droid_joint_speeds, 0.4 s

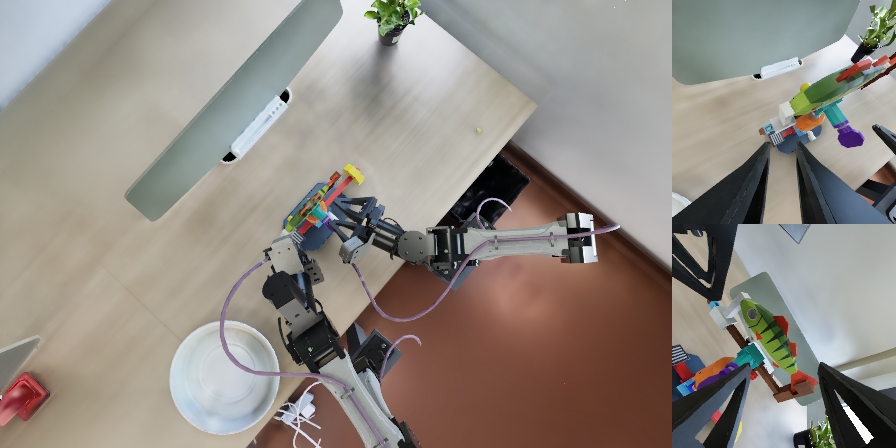R joints 44 59 39 13 28 -54, 310 -31 319, 96 26 -10, 22 -49 84, 68. L joints -15 71 70 -42 14 5, 335 93 286, 63 -41 -66, -47 -88 10, 25. Camera 240 50 1176, 7 -7 -100, -75 -66 0

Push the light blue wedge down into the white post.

[0.21, 0.14, 0.03, 0.00, 0.41, 0.75, 0.28, 0.07, 0.37, 0.38, -0.64, -0.10, -0.09, 0.57]
